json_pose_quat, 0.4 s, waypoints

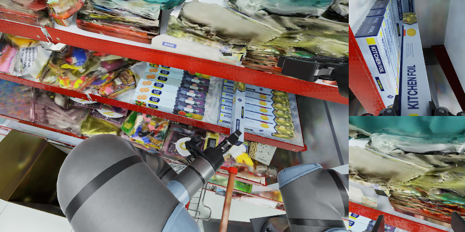R 374 -313 1450, 85 2 -53, 0 -100 -3, 87. L 349 -293 1123, 58 -81 -6, -3 -9 100, 37. Camera 130 -12 1675, 50 -10 -86, -11 -99 5
{"right": {"position": [0.374, -0.313, 1.450], "rotation": [0.015, -0.874, 0.007, -0.485], "gripper": 0.087}, "left": {"position": [0.349, -0.293, 1.123], "rotation": [0.646, 0.699, 0.198, 0.234], "gripper": 0.037}}

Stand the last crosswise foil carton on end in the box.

{"left": {"position": [0.321, -0.105, 1.189], "rotation": [0.521, 0.788, 0.226, 0.240], "gripper": 0.000}}
